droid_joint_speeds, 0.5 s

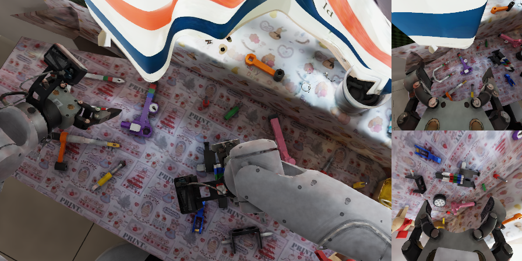R joints 6 -77 -20 -98 -33 -36 55, 337 44 140, 7 17 -98, 74 65 16, 121. L joints 120 -64 -120 -134 47 -16 -48, 353 350 233, 79 -20 -58, -26 -97 -2, 121. Camera 202 52 1030, 20 11 -97, 46 -89 0

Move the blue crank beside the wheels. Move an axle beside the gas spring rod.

[0.03, -0.17, -0.20, 0.06, -0.52, -0.34, -0.48, 0.24, 0.06, -0.08, 0.08, -0.02, 0.15, -0.01, 0.16, 0.00]
